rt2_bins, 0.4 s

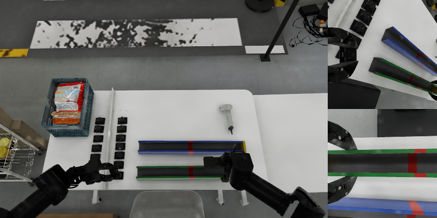R 351 -287 46, 0 1 -100, 100 -3 0, 62. L 364 260 96, 24 -57 -79, -92 -38 0, 32. Camera 70 6 1362, 45 0 -90, -4 -100 -1

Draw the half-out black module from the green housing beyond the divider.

0 128 128 128 128 128 128 197 126 164 128 128 127 185 255
